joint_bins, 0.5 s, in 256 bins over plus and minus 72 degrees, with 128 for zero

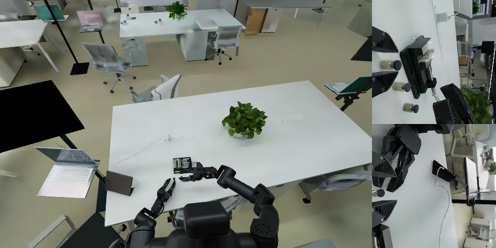R joints -48 -34 72 -81 -40 3 36, 473 78 120, 9 91 -40, 99 -10 0, 39. L joints 3 35 -36 -85 26 -18 4, 465 143 31, 88 -42 -21, -44 -90 0, 32. Camera -50 78 1301, 65 -3 -76, -3 -100 2

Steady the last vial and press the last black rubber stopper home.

128 128 128 129 128 128 128 94 136 139 131 108 132 134 133 117
